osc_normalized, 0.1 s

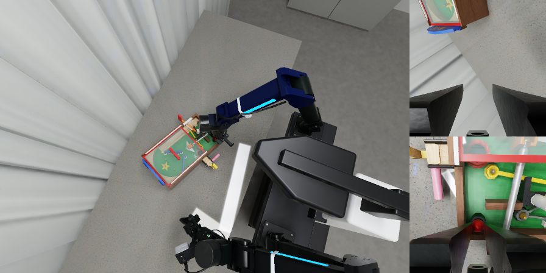R 353 -61 63, 5 10 -99, 92 -39 0, 17. L 327 310 217, 77 0 -64, -54 53 -65, 37. Camera 303 190 962, 11 -26 -96, -92 -39 0

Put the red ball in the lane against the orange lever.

[0.006, -0.001, 0.048, 0.005, 0.000, 0.003, 0.65, 0.000, 0.000, 0.000, 0.000, 0.000, 0.000, 0.12]
